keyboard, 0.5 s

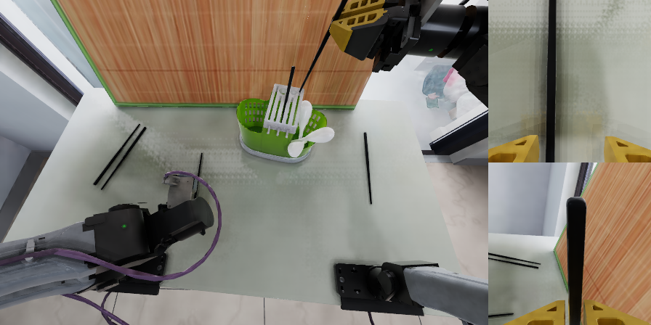R 134 174 298, -95 6 31, 30 -19 94, 6. L -148 512 101, 10 87 48, 100 -9 -5, 34. Camera 551, -3 91 41, 100 3 0

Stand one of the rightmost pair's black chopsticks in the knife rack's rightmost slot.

R> a2 f4 w3 k1 x6
